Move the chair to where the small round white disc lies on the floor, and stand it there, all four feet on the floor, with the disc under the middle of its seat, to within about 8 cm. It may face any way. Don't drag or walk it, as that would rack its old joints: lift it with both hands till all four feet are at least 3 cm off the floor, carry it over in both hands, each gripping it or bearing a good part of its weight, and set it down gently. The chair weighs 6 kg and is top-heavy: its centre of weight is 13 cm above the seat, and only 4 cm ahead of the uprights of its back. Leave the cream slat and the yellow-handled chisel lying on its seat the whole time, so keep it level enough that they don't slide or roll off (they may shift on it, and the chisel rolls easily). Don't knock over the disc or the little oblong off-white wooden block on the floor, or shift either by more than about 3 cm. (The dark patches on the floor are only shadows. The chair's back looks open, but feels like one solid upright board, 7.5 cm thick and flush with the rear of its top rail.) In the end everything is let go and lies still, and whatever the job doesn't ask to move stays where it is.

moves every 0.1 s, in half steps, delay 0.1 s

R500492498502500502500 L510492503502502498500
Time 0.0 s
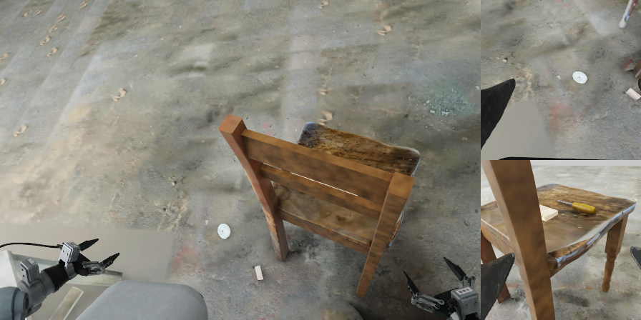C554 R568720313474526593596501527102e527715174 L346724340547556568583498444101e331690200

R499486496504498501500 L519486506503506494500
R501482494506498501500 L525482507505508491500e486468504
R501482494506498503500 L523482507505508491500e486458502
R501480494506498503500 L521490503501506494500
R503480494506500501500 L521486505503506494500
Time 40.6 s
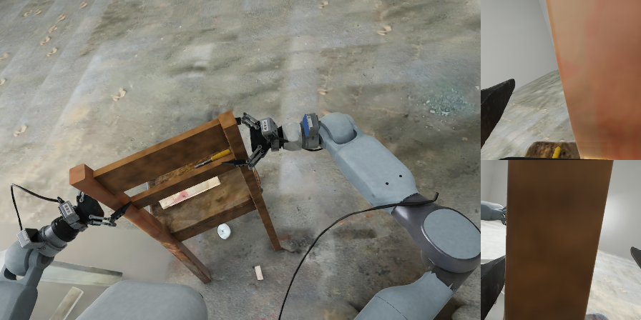C554 R448658376402485490494472596102e564666300 L390661357587484547549531419102e312677227

R509504489481486490500 L493504493479510497500
R511504491479490491500 L489506491477506497500
R519506492481492492500 L482506488483504496500
R523506493485494494500 L478506487488502498500
R519506492489496495500 L480506488490500499500
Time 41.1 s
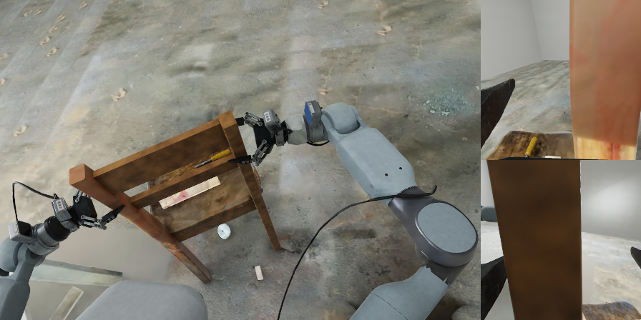C554 R452659377402491485486488598102e562664302 L387663355589488543544516412102e312676228

R521504491494498497500 L482504488
R523504491 L480506486496500499500
R525504491 L476506487
R525506493496498499500 L476506485498498500500
R515506490e507512493 L489504491
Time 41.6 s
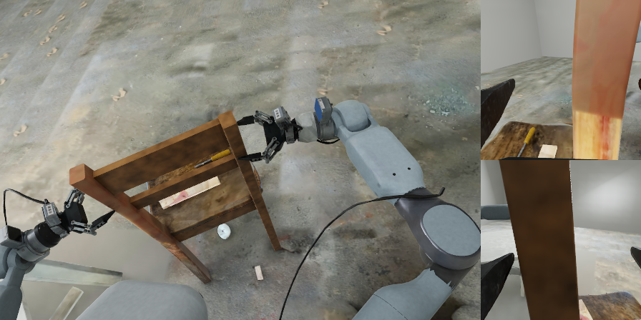C554 R458660378401492487487491599102e563664300 L381664352589489545546512412102e313676224

R515504490496498501500e509514491 L489506491498498500500
R519504492496500502500 L484506488498498500500
R525506493 L476508485500496500500
R525506493498500500500 L476506487500494500500
R521506491498500500500 L478508489
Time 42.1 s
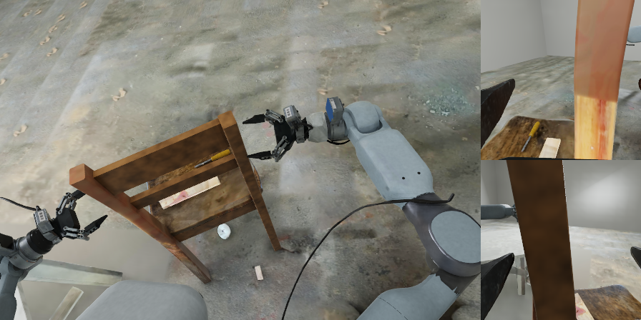C554 R464661380401492490491492599102e566665298 L375665350587489548549511414102e315676220

R515504490 L489506491
R509506491498500500500 L491506491498496500500
R511506491 L489506489
R515508490496500501500 L489506489500496502500
R511508491496500501500 L489504493500496502500e508510487
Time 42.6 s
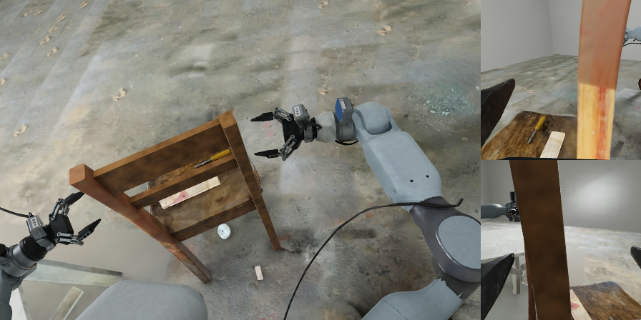C554 R469661381400492494495491599102e568666295 L370666348585489552553511416102e318677215

R511508489498500500500 L489504493
R506506487 L493502493500498500500
R506506487498498500500 L493502493
R505506489496498501500 L495502493500498500500
R505508489496498501500 L495502495
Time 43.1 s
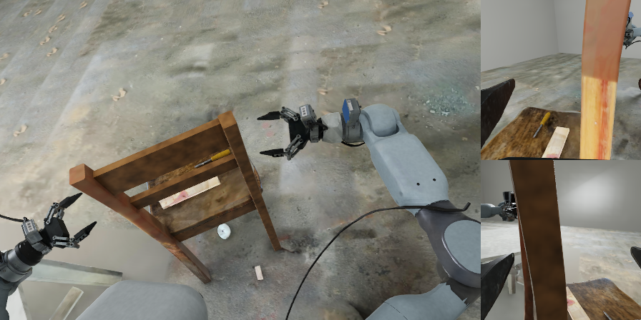C554 R473662382400492498499491600102e569666293 L366666347583490554555511417102e319678212

R500506488 L499502494500498500500
R500506488498498500500 L499502494
R502506488498500500500 L497502494500498500500
R502506488 L497502494
R502506486496498501500 L497504494500498500500
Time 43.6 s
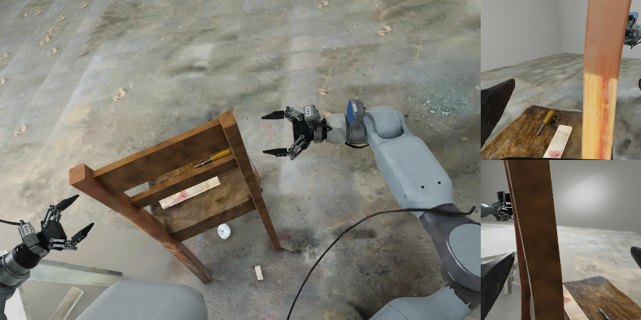C554 R475662383400492501502491600102e571666291 L364667346582489557557511419102e321678210

R500506488 L497504494500498500500
R502506488498498500500 L497502494500496500500
R502506488 L498502496
R502506488498498500500 L499502494
R500506488 L499502496500498500500
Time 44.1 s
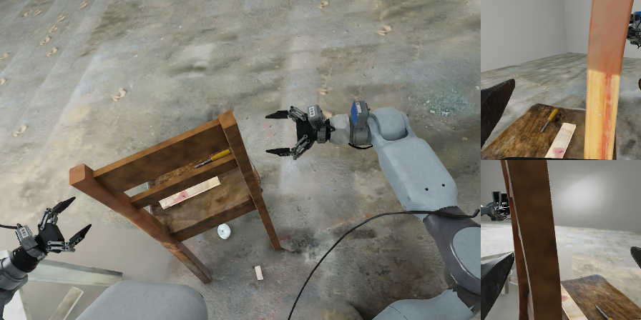C554 R478663384400492503504491600102e571666290 L362667345580489559560511421102e322678208

R498506486
R494506485 L506502497
R494506487 L508502497
R494506487 L506502497
R495502491 L504500498
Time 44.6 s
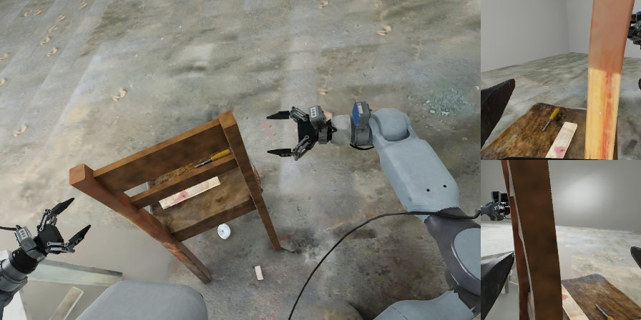C554 R478663383400492503504491600102e572666290 L361667345579489560561511422102e323678207

R495500493
R497500494
hold
hold
hold
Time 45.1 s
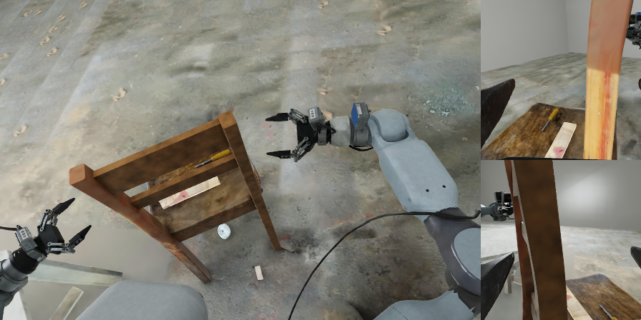C554 R477663382400492502503492600102e572666290 L362667345579489560561511421102e323678207

hold
hold
hold
hold
hold
